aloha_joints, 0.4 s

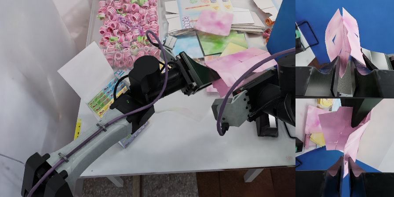R joints 28 78 94 -49 -4 -93, 357 -149 368, 71 46 -54, 45 29 84, 9. L joints -35 101 84 15 25 -68, 385 -75 345, 51 -86 -3, -29 -20 93, 20. Camera -2 1 855, 52 16 -84, 9 -99 -13
[-0.603, 1.763, 1.474, 0.254, 0.436, -1.192, 0.23, 0.486, 1.359, 1.643, -0.857, -0.073, -1.622, 0.10]

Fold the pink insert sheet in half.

[-0.612, 1.633, 1.302, 0.336, 0.342, -1.272, 0.25, 0.486, 1.359, 1.643, -0.857, -0.073, -1.622, 0.00]
